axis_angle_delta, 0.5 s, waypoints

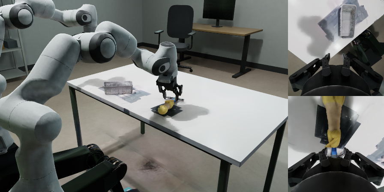R 793 -180 50, 26 10 -96, -35 94 1, 59. L 656 358 197, -8 -10 -99, -64 -76 13, 44. Camera -228 -992 608, 65 65 -39, 71 -71 -1

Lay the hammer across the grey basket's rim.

right position: 1.6 0.0 -1.8; rotation: -0.14 -0.99 -0.07 1.0; gripper: 6.0
left position: 0.0 0.0 0.0; rotation: 0.87 0.35 0.35 0.4; gripper: 4.5
